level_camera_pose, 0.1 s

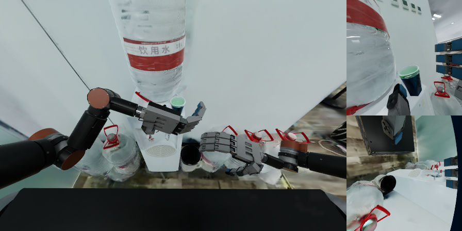R 246 603 233, -34 93 10, 60 30 -74, 142, tips -102 -34 149, -162 -199 128, -135 -219 125, -108 -241 119. L 7 368 380, 24 1 97, 95 -19 -24, 109, tips -102 45 145, -137 175 141, -107 190 140, -75 200 139. Base. Head 0 48. Camera 1291, 0 74 67, 100 0 0
R561651308466593510560530426142t500500500i500500500m500500500r500500500 L502592345524501597595481476109t500500500i500500500m500500500r500500500 B500500500 E500500

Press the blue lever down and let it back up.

R561651308466593510560530426141m500501500r499499499 L500592336524501597595481476114i500499500m500499500r500499500
